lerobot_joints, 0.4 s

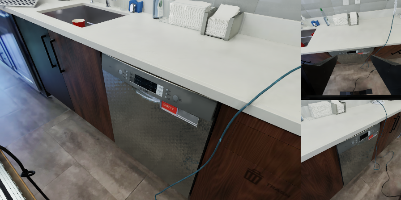R joints -1 84 106 -62 0 5, 382 -4 298, 77 -2 -64, -7 -100 -6, 86. Camera 122 -410 332, 60 49 -63, 64 -77 1
{"j1.pos": -0.5, "j2.pos": 84.4, "j3.pos": 106.2, "j4.pos": -61.9, "j5.pos": 0.4, "j6.pos": 4.9, "grip.pos": 100}

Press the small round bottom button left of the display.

{"j1.pos": 1.4, "j2.pos": 91.5, "j3.pos": 99.7, "j4.pos": -46.6, "j5.pos": 1.9, "j6.pos": 17.1, "grip.pos": 100}
